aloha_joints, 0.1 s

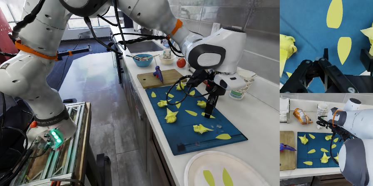R joints -4 36 -10 -93 8 130 29, 681 -145 27, 1 1 -100, 73 69 1, 60. Camera 289 -535 451, 17 82 -55, 97 -22 -4
[-0.067, 0.626, -0.175, -1.618, 0.137, 2.266, 0.508, 0.68]

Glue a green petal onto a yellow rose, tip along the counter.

[-0.062, 0.649, -0.174, -1.602, 0.133, 2.260, 0.517, 0.68]
